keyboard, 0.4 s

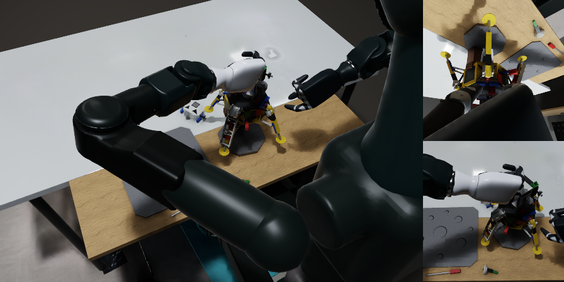R 209 664 672, -61 75 23, -39 -4 -92, 30, tips -30 56 214, -22 102 208, -28 67 143, -46 80 131, -69 89 130. L 98 599 724, 29 50 82, 95 -5 -30, 28, tips 7 69 218, 1 117 214, 16 73 153, 34 84 140, 58 94 142. Camera 901, 0 78 63, 100 0 0

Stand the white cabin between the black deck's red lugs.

R> z7 L> a1 f8 w1 i1 e1 x28
